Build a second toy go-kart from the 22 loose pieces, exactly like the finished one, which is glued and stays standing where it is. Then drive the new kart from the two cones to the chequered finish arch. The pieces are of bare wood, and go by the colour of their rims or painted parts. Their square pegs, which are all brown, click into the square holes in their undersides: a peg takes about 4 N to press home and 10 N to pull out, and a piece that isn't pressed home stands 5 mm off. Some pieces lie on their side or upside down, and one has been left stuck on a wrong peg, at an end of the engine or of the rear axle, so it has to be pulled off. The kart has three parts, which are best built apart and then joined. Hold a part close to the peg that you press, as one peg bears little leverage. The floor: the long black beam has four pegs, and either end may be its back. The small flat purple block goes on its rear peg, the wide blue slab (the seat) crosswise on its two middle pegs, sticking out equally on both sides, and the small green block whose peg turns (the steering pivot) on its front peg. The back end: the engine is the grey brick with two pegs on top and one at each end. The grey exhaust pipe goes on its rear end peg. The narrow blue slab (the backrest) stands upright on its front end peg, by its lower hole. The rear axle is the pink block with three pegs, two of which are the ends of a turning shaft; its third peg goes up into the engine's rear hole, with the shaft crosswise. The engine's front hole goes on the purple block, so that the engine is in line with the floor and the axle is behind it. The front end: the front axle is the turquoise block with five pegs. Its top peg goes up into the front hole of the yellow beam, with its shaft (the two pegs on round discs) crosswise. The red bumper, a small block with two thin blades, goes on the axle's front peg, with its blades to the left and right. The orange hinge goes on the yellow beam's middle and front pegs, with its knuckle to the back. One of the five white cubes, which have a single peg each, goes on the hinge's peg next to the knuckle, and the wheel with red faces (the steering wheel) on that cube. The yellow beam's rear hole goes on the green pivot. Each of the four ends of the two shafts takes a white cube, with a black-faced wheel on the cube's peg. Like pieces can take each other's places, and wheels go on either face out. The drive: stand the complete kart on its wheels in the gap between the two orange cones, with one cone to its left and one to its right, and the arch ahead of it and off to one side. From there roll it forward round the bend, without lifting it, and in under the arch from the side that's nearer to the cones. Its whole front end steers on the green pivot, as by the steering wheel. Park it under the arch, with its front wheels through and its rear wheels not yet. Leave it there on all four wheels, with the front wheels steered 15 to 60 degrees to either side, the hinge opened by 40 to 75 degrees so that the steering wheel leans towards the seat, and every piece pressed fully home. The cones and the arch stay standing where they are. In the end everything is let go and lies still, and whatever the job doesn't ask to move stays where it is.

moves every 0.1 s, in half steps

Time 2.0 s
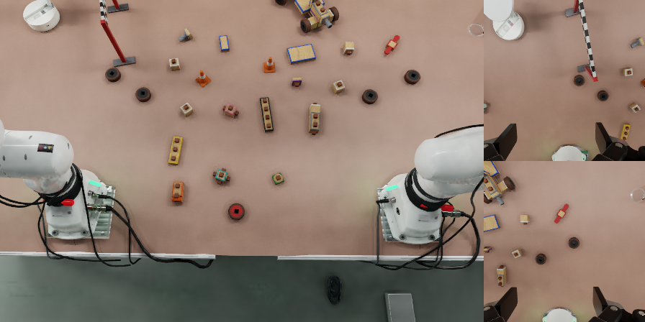C572 R639667438500599486600500499089e632615333 L364663443499599488600501499089e367613334

R484516502500498500500 L516518504500496500478
R470532503500494500500 L530536507502492500478
R438564505502478504500 L558570517504470500480
R414590508504462506500 L582596523506450500500
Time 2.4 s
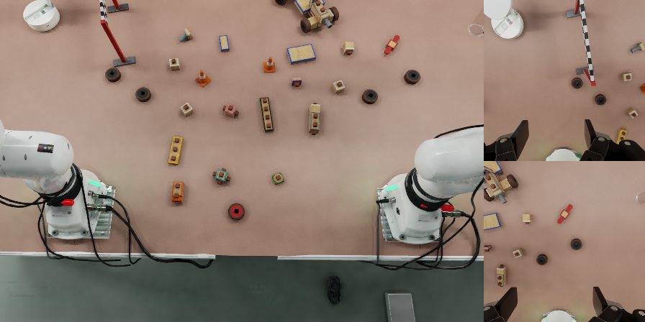C572 R634672439501599486600500505089e631615333 L368668445499599489600502507068e368613334

R396612506506446508500 L600616524508434498500
R386620502506436510500 L606624522508426496500
R384620496506432510500 L606626520508420494500
R384618494506432512500 L604624520508418494500
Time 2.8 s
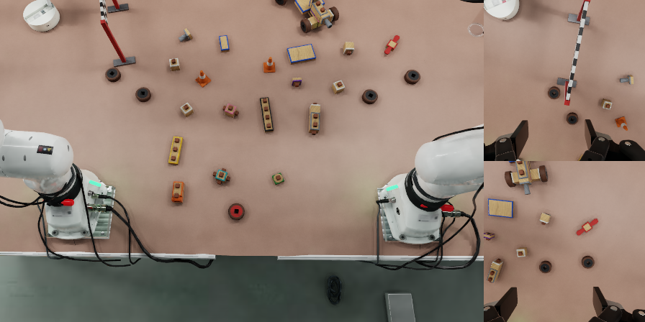C572 R617690442502599488593503537089e629615333 L384687449503600493590500544068e369614335

R386616494508432512500 L602622522508418494500
R386616498508432512500 L602620522506418492500
R386618500506432510500 L604620524504416490500
R386620504506430510500 L604620526504416488500
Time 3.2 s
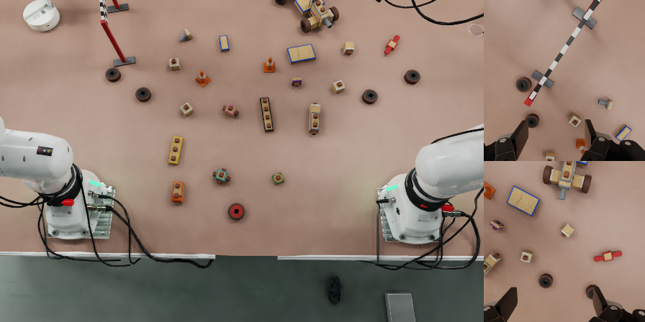C572 R599708442501600492574504568089e626616334 L400705453508600498563496577068e371614338

R384622508506430508500 L603620528502416488500
R386622510506430508500 L605620528502418488500
R388622512504430506500 L605620528500418486500
R390620514506430504500 L607620530500418484500
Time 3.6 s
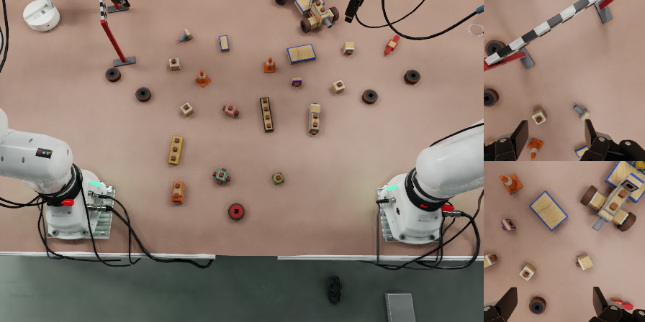C572 R581727442499600494544505589089e622619341 L415724456513599504525493597068e375617346

R392620516506430502500 L607620530498418484500
R392620518508430502500 L605622530496416482500
R396618518508430500500 L603620530496418482500
R398614520508432500500 L601618532496420482500
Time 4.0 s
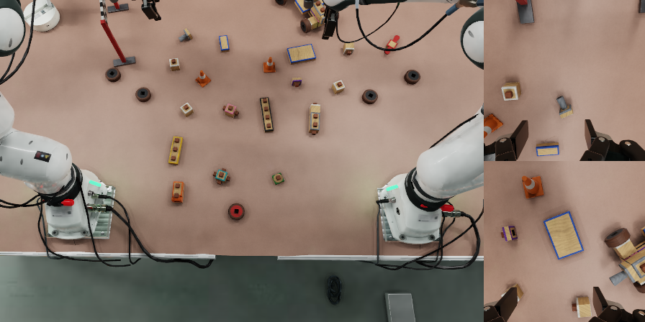C572 R564746443500600497510503599089e616625352 L431743460518598509482495598068e380623356

R408604522506440500500 L591608530496430482500
R416594524504450500500 L583598533496438484500
R442582523504466500500 L563584533496456488500
R462574523504478500500 L547574535498470492500
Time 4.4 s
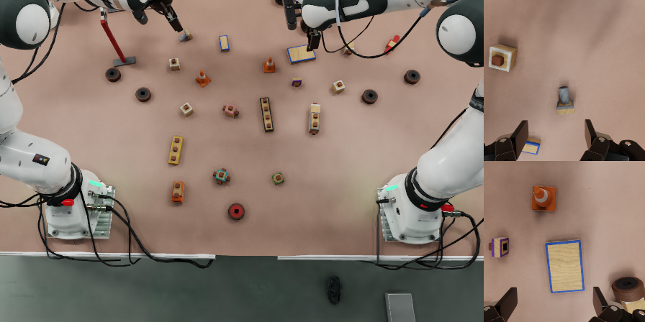C572 R553762443500600499487501599089e611632361 L442759461521597511454500589068e385630366

R482554520504486500500 L531556531500484494500
R492538516502492500500 L521540530502490496500
R496518514 L512520524502494498500
R498504514 L508506518
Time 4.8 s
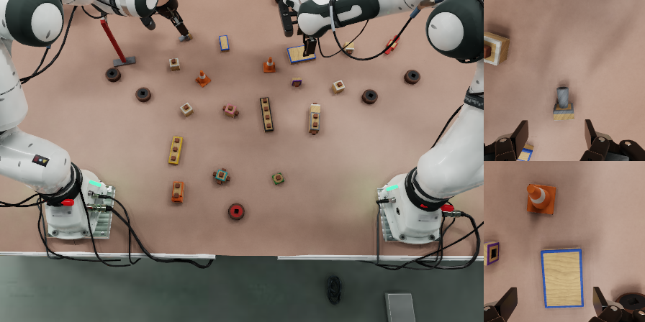C572 R551769444500600498484502599089e609636365 L444766464522597512451501587068e388634370

R500498514 L508498516
R500496514 L508494512
R500498510 L506496512
R500500506 L506496510
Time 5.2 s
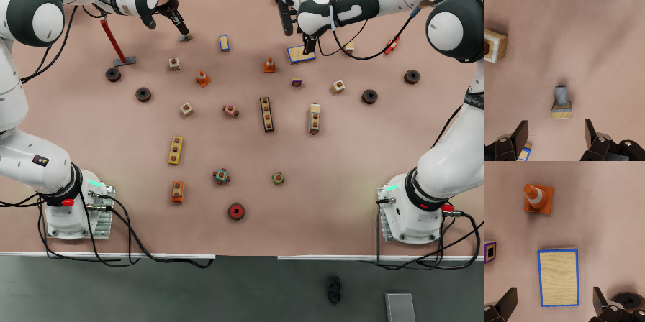C572 R551768445500600499482501598089e609636365 L445765464522597512450500587068e388635370

R502502504 L506498508
L504500506
L502502504
L500502502
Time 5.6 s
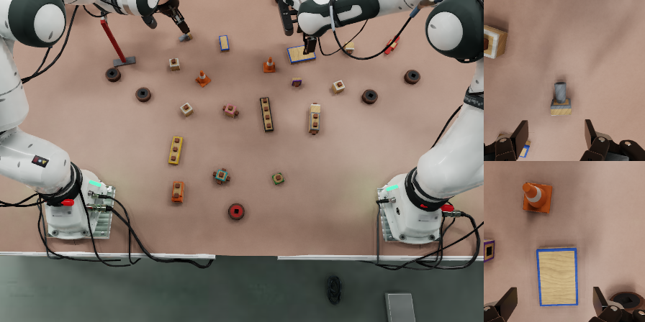C572 R552768446500600500482500598089e609636365 L445765465522597513449500586068e389635370

L500502502
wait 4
R492510496500498500500 L498512498
R484522494 L494524498500498498500
R476532492500496500500 L492536498
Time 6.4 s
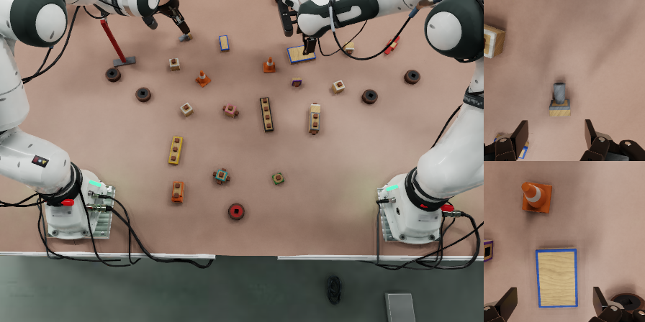C572 R551769446500600500481500598089e609637366 L445767466522597513448500586068e389636371

R468538491500494500500 L488544496
R472538493 L492550498
R480536496 L498550500
R490534500 L502548504
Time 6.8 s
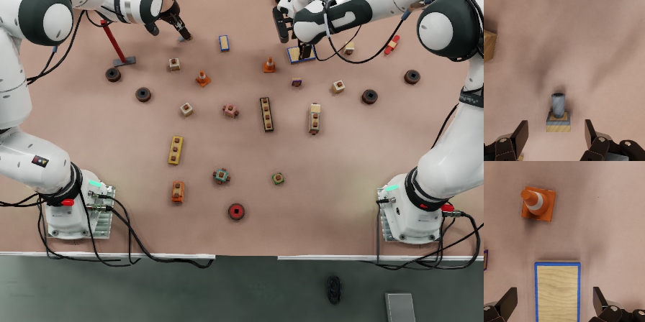C572 R548775444500600499478501598089e607640368 L445774465522597513447500585068e390639374

R496530502 L506542506
R498520502 L508528506
R498516500 L508520506
R496514500 L510516506
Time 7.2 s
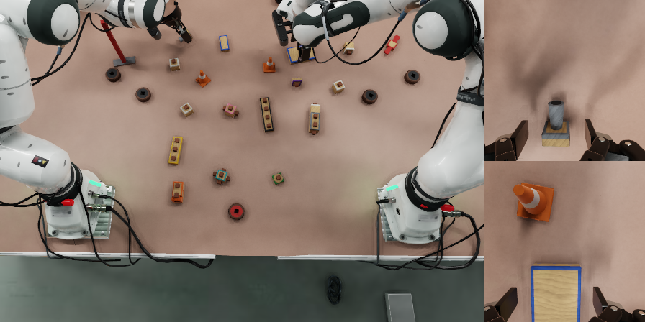C572 R548779445500600499478501597089e607642370 L445779466522597513447501585068e391643377

R496514500 L508512504
R496514500 L506510502
R498514500 L504506502
R498514500
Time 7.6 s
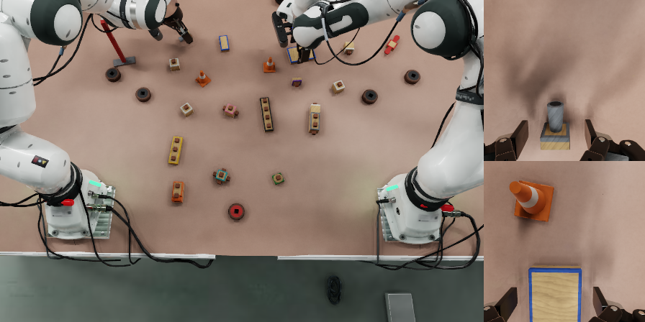C572 R548781445500600499477501597089e606643371 L446781466522597513447501585068e392644378

R496512498
R496510498
R496508498 L502498498502504500460
R496506500 L502498498502502500460
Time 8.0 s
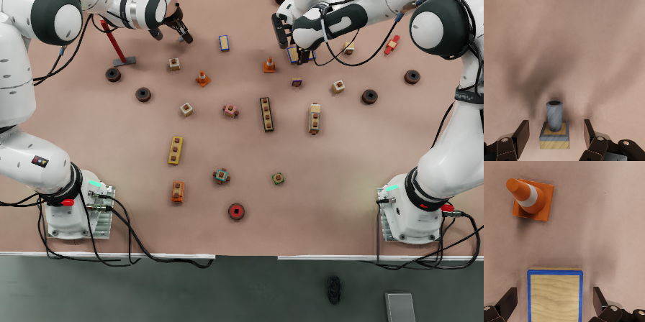C572 R548782445500600499477501597089e606644372 L446781467522597514447500585058e392644378

R498504500 L502502498500502500460
R498504500 L500504498500502500460
R498504500 L498504498500500500466
R496502498 L498504498500500500469
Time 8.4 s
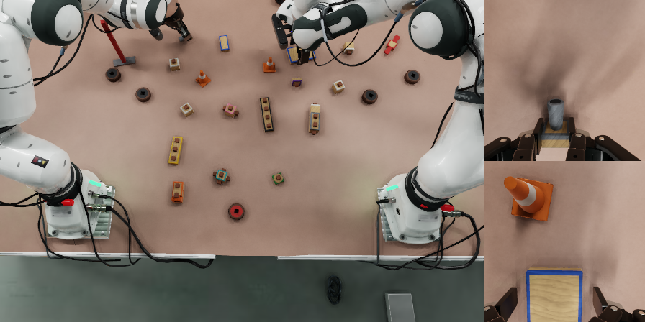C572 R548783445500600499477501597089e606644372 L446781467523596514448500585031e392644378

R496502498 L498504498500500500469
L498504498500500500469
L498504498
L498504498
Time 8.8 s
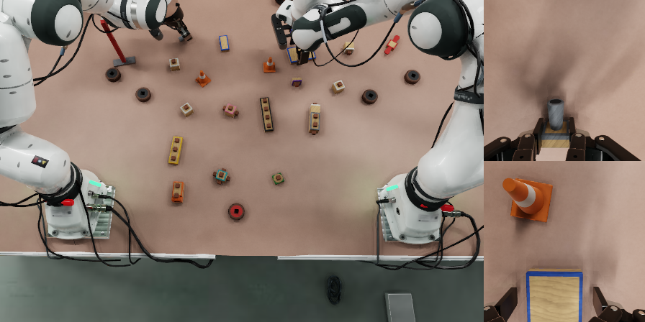C572 R548783445500600499478501598089e605644372 L446781467523596514448500585031e392644378

R498500500502504498460 L498504498
R500500500500502500460 L498504498
R502500500500502500460 L498504498
R502500500500500500460 L498504498
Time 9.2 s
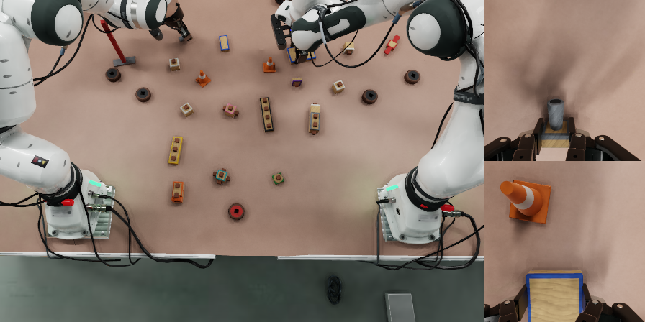C572 R547783445501600500479500598064e605644372 L446781467523596514448500585031e392644378

R502500500500500500460 L498504498
R502500500500500500460 L498504498
R502500500500500500460 L498504498
L498504498
L498504498
L498504498
L498504498
R502502500 L498504498
R502504500 L498504498
R500504500 L498504498
R500504500 L498504498
R500504500 L498504498
R500504500 L498504498
R500504500 L498504498
R500504500 L498504498
R500504500 L498504498
R500504500 L498504498
R500504500 L498504498
R500504500 L498504498
R500486500 L498504498
R500468500 L498504498
R498440492 L498504498
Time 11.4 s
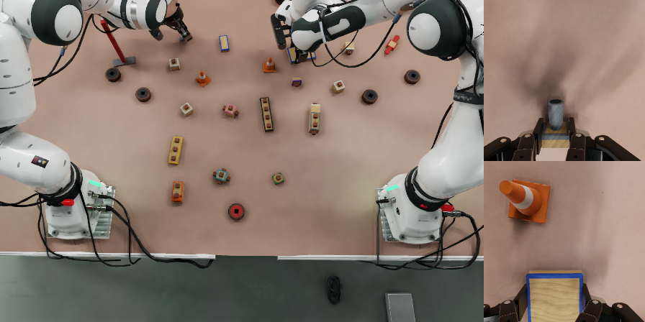C572 R547783445500600500479500598063e605644371 L446781467523596514448500585031e392644378

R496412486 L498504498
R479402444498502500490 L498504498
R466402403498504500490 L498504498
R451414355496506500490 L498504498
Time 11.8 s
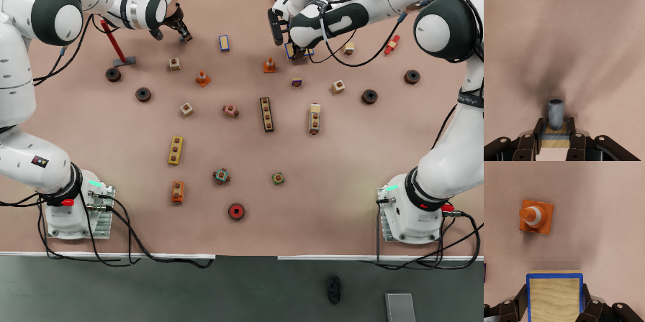C572 R543774441500600502480498598063e605639367 L446781467523596514448500585031e392644378

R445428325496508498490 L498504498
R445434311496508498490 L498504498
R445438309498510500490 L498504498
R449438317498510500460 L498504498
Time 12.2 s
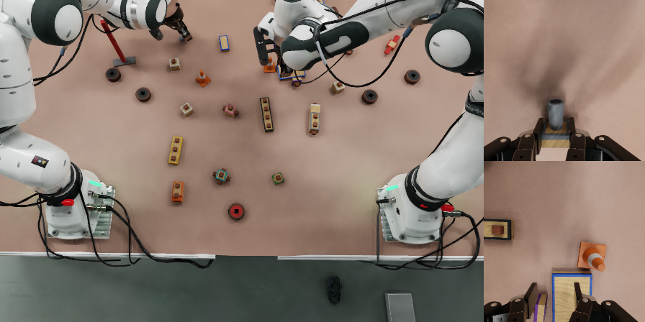C572 R531768417501600501483499599039e603631356 L446781467523596514448500585031e392644378

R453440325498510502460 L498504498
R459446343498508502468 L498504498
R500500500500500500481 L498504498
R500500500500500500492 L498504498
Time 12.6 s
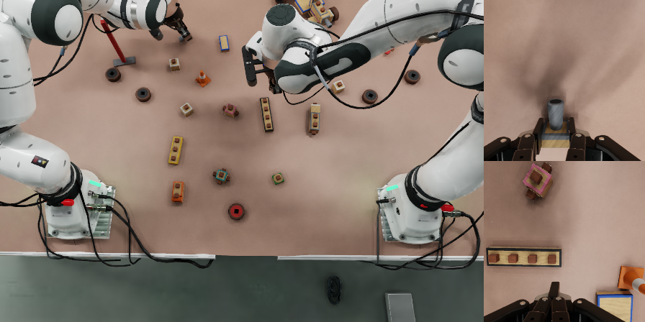C572 R524764400501600502486498599000e602627348 L446781467523596514448500585031e392644378

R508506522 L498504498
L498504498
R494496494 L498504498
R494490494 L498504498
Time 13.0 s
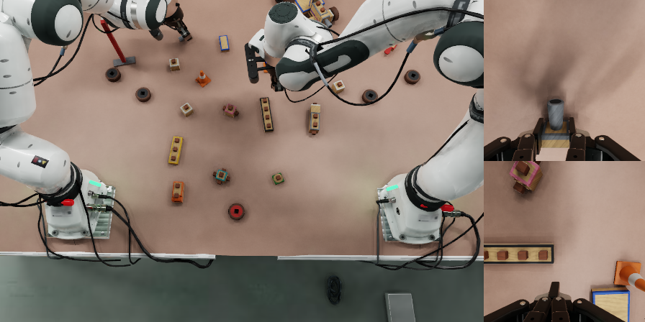C572 R525766402501600501487499599000e602628349 L446781467523596514448500585031e392644378

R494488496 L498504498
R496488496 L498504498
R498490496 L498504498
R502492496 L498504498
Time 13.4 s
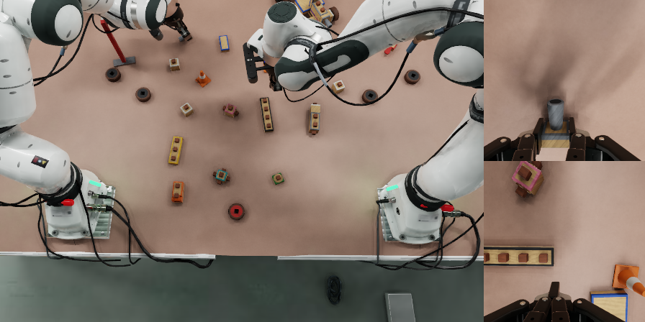C572 R524765402500600502486498599000e602628349 L446781467523596514448500585031e392644378

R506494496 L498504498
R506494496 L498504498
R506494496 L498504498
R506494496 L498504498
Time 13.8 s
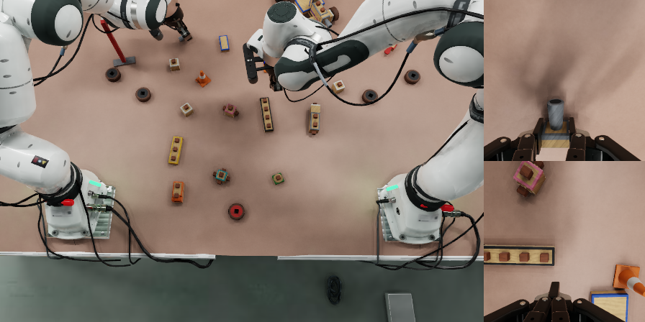C572 R524765402501600501485499599000e602627349 L446781467523596514448500585031e392644378

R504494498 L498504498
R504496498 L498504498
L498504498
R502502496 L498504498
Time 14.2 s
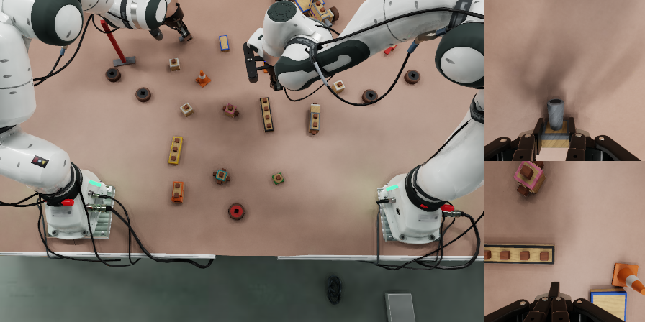C572 R524764402501600502485499599000e602627349 L446781467523596514448500585031e392644378

R502502496 L498504498
R502502496 L498504498
R512498514498500500540 L498504498
R523494534500500500540 L498504498
R537488557500502502540 L498504498
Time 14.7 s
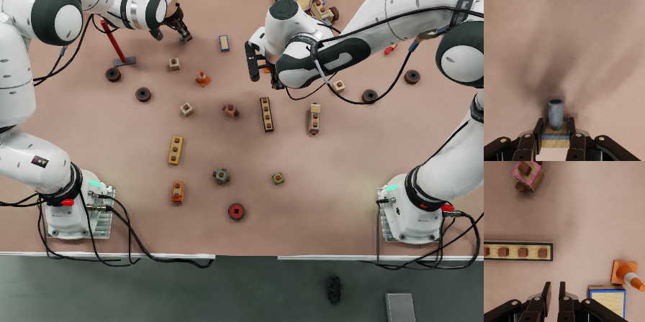C572 R526764404501600501485499599021e603627349 L446781467523596514448500585031e392644378

R545484575500504502540 L498504498
R545482579498504502540 L498504498
R546482583498504500540 L498504498
R539482581498504500535 L498504498
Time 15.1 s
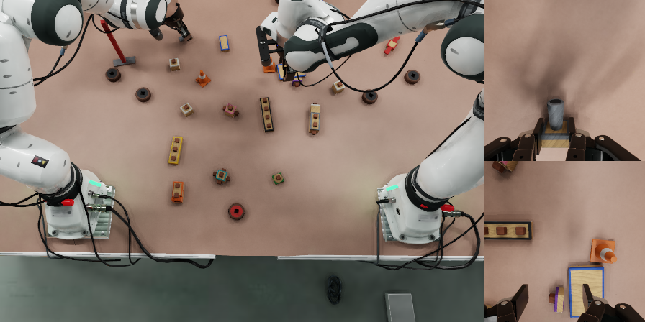C572 R534761415500600500487500599074e607627351 L446781467523596514448500585031e392644378

R529486567500504500522 L498504498
R523496560500504500509 L498504498
R519504552 L498504498
R513510542 L498504498
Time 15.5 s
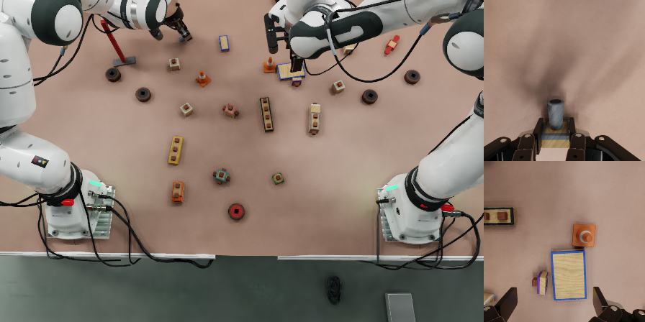C572 R540759423500600501489499599089e609627352 L446781467523596514448500585031e392644378

R505524532 L498504498
R496534522 L498504498
R492540518 L498504498
R488542518 L498504498
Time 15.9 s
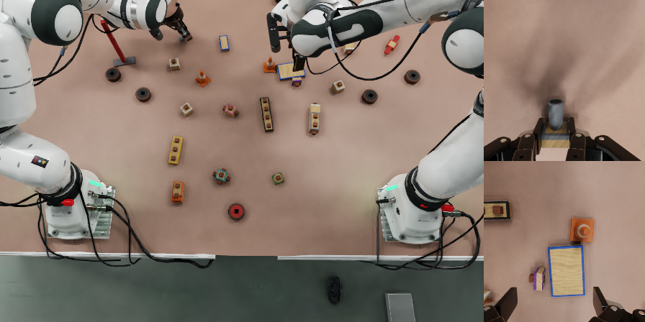C572 R541761424501600499489501599089e609627353 L446781467523596514448500585031e392644378

R488540522 L498504498
R486538524 L498504498
R486538524 L498504498
R486536524 L498504498
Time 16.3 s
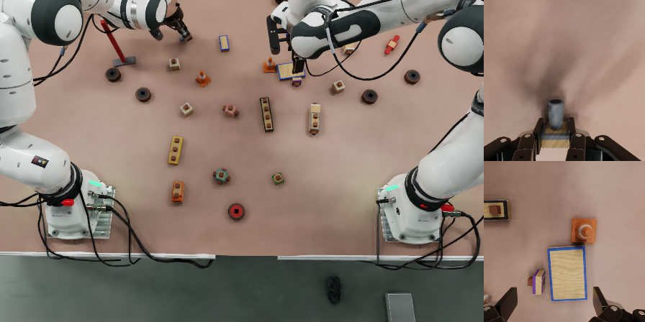C572 R541764424501600498489502599089e608629355 L446781467523596514448500585031e392644378

R488532524 L498504498
R488526524 L498504498
R488522524 L498504498
R488518524 L498504498
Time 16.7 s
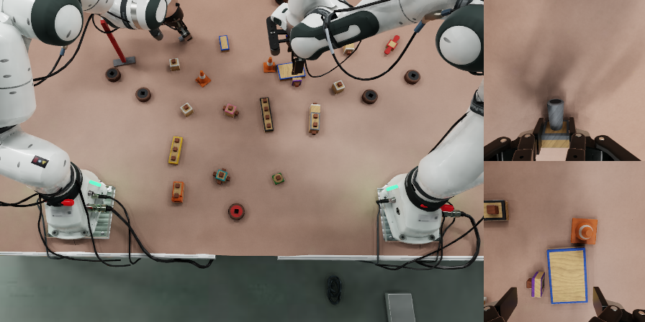C572 R541765424500600498490502599089e608630356 L446781467523596514448500585031e392644378

R488518524 L498504498
R490518520 L498504498
R492514514 L498504498
R496510506 L498504498
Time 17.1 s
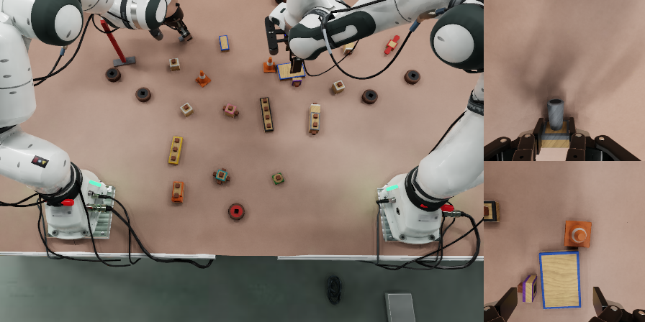C572 R540768427500600499489501599089e607631358 L446781467523596514448500585031e392644378

R498502502 L498504498
L498504498
R502494498 L498504498
R504494498 L498504498
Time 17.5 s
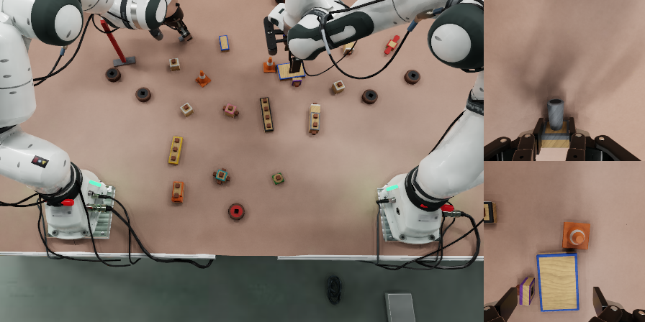C572 R539768427500600500488500599089e606632359 L446781467523596514448500585031e392644378

R504494496 L498504498
R504494496 L498504498
R504494496 L498504498
R504494496 L498504498
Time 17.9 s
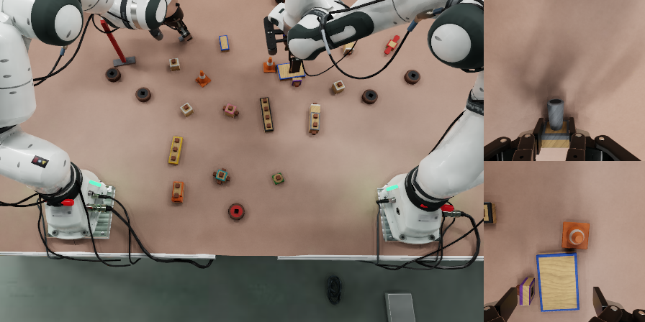C572 R539768427500600500489500599089e606632359 L446781467523596514448500585031e392644378

R504494496 L498504498
R504494496 L498504498
R504496496 L498504498
R504498494 L498504498
R504500494 L498504498
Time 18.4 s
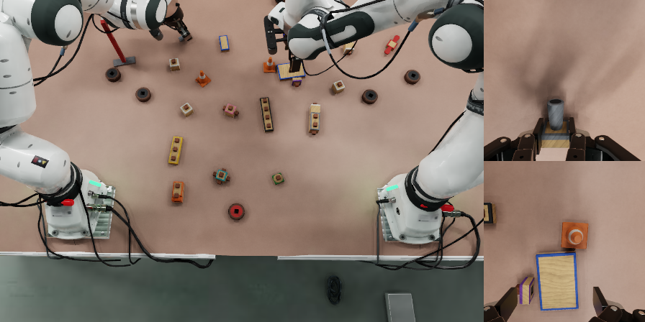C572 R539768427500600500489500599089e606632358 L446781467523596514448500585031e392644378

R504500494 L498504498
R502500496 L498504498
L498504498
L498504498
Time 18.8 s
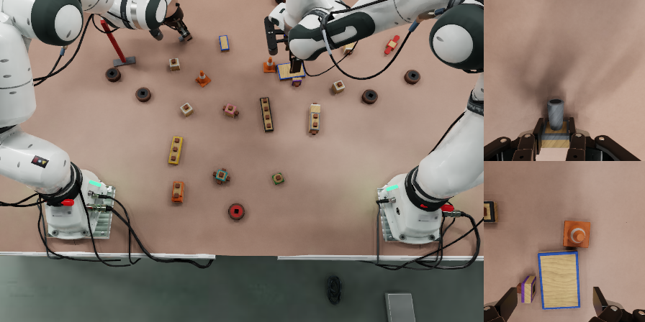C572 R540768427500600500489500599089e606631358 L446781467523596514448500585031e392644378

L498504498
R492512500498498500500 L498504498
R486524500498494500500 L498504498
R478536500498492500500 L498504498
R472548501498490500500 L498504498
R474554504498492500500 L498504498
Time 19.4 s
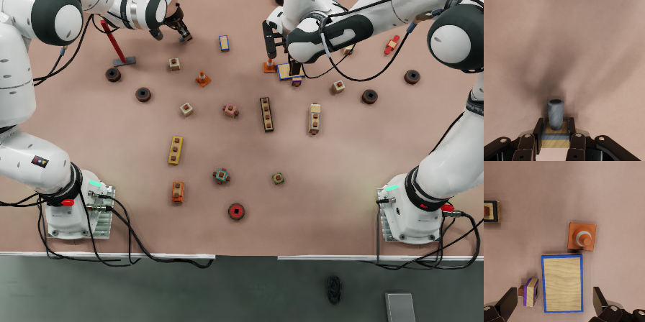C572 R539770425502600500486500599089e605632359 L446781467523596514448500585031e392644378

R476556510 L498504498
R480554516 L498504498
R482552520 L498504498
R484546522 L498504498
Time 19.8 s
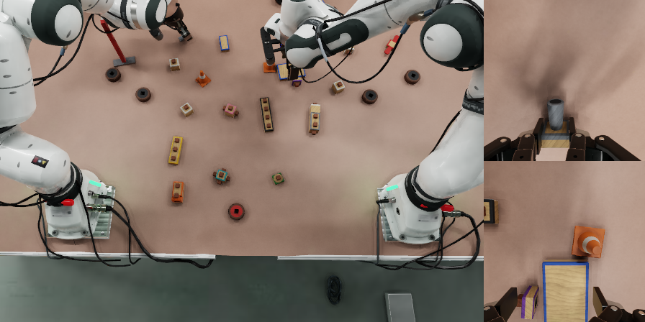C572 R538775424502600499484501599089e604635361 L446781467523596514448500585031e392644378

R484542520 L498504498
R484538520 L498504498
R484534518 L498504498
R484534518 L498504498
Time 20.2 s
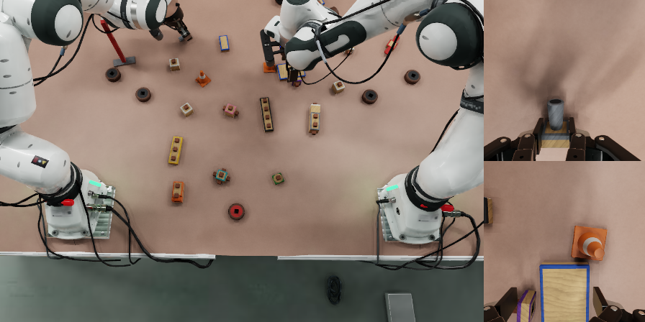C572 R538778424502600499484501599089e603636363 L446781467523596514448500585031e392644378

R484532518 L498504498
R484530518 L498504498
R484530520 L498504498
R484528520 L498504498
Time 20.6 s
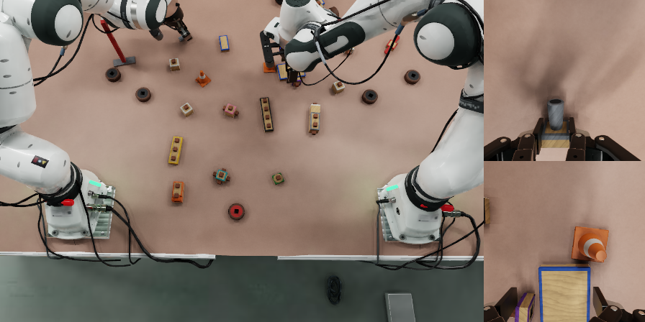C572 R538780424502600499484501599089e603637363 L446781467523596514448500585031e392644378

R484526520 L498504498
R486526518 L498504498
R486524518 L498504498
R486524518 L498504498
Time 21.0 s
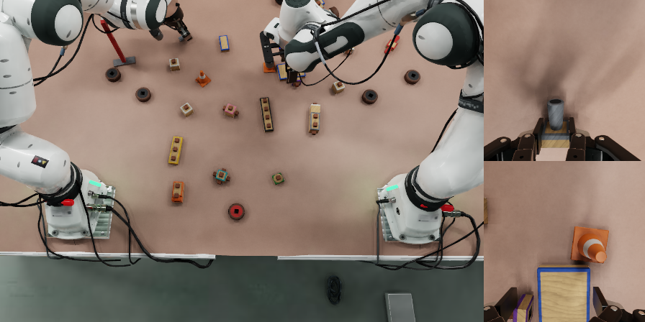C572 R538780424502600499484501599089e602638364 L446781467523596514448500585031e392644378

R486524518 L498504498
R486522518 L498504498
R486522518 L498504498
R484522518 L498504498
R486520514 L498504498
R490516510500500502460 L498504498
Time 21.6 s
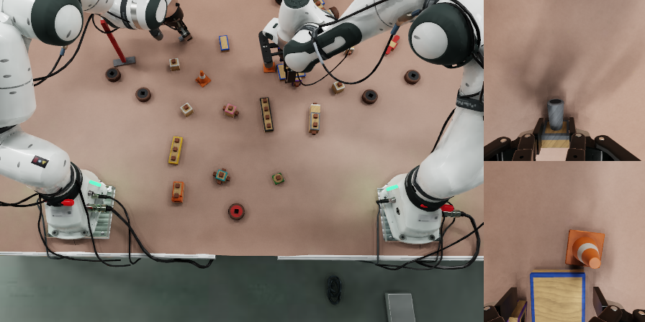C572 R537783426501600499484501599089e601639365 L446781467523596514448500585031e392644378

R494508506500500502460 L498504498
R498500502500500500460 L498504498
R502494500500500500460 L498504498
R504492498500500500460 L498504498
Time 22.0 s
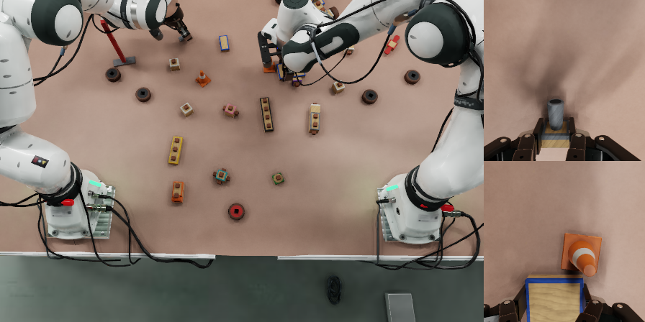C572 R536784427500600499484501599064e601641367 L446781467523596514448500585031e392644378

R504494496500500500460 L498504498
R504494496500500500460 L498504498
R504494496 L498504498
R504494496 L498504498
R504494496 L498504498
R504494496 L498504498
R504496496 L498504498
R504498496 L498504498
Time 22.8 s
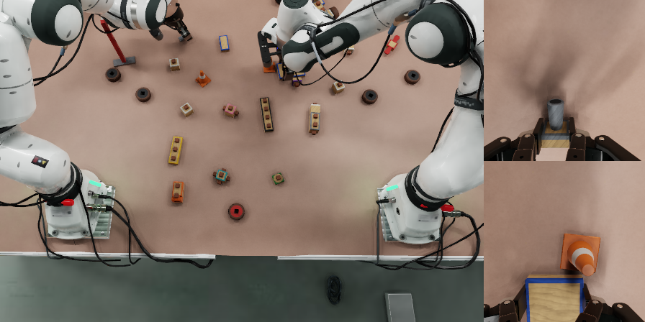C572 R536784427500600500484500599064e601641366 L446781467523596514448500585031e392644378

R504500494 L498504498
R504502496 L498504498
R504502498 L498504498
R502500498 L498504498
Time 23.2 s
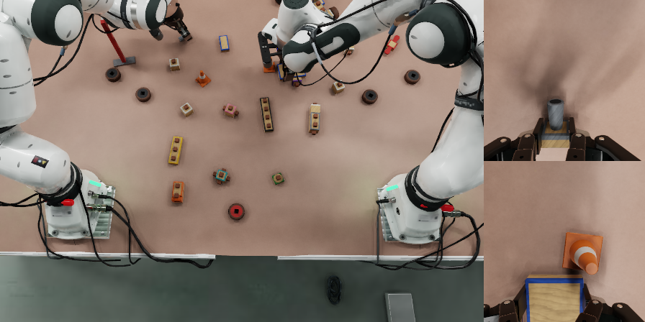C572 R536784426501600499484501599064e601640366 L446781467523596514448500585031e392644378

L498504498
L498504498
L498504498
L498504498
R500484502 L498504498
R500466502 L498504498
R498440496 L498504498
R498418486 L498504498
R485418450 L498504498
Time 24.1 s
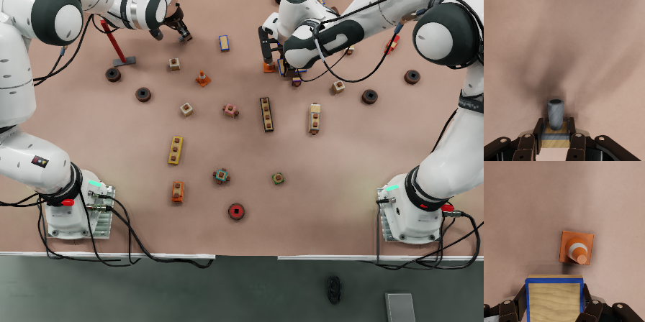C572 R536776427500600502484498599064e603637363 L446781467523596514448500585031e392644378

R475424418 L498504498
R460438377494504500490 L498504498
R449448351494506500490 L498504498
R447454343494506500490 L498504498
